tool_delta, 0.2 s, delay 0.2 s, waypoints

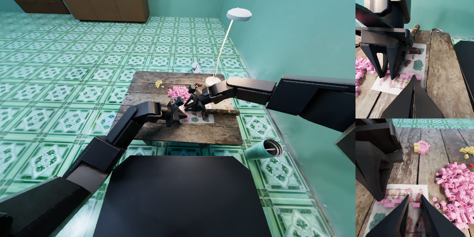R 50 425 317, -78 62 -3, -3 0 100, 26. L 40 413 251, 85 50 15, 17 2 -99, 0. Base. Camera 439, 1 86 50, 100 -1 0

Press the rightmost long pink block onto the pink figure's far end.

R501500499501501500502 L501499500499499500500
